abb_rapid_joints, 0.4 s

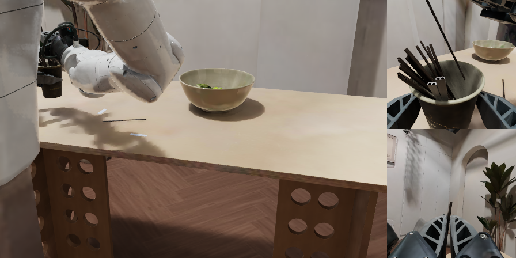R joints -47 -88 20 -57 40 -29 6, 521 258 228, 49 84 25, 85 -52 7, 4. L joints 90 -64 -96 -84 -16 7 -46, 516 244 104, 78 -57 -26, -59 -80 0, 63. Camera -513 -510 450, 88 29 -38, 31 -95 0
T_ROB_R: MoveAbsJ [-46.9,-87.5,19.8,-56.7,40.0,-28.9,5.8], vmax, fine, tool0;
T_ROB_R: g_MoveTo 3.7;
T_ROB_L: MoveAbsJ [90.3,-63.7,-96.4,-83.5,-16.1,6.6,-45.5], vmax, fine, tool0;
T_ROB_L: g_MoveTo 62.8;

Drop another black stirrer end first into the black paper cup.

T_ROB_R: MoveAbsJ [-48.8,-88.9,21.4,-53.6,38.1,-30.9,7.7], vmax, fine, tool0;
T_ROB_R: g_MoveTo 1.3;
T_ROB_L: g_MoveTo 56.5;
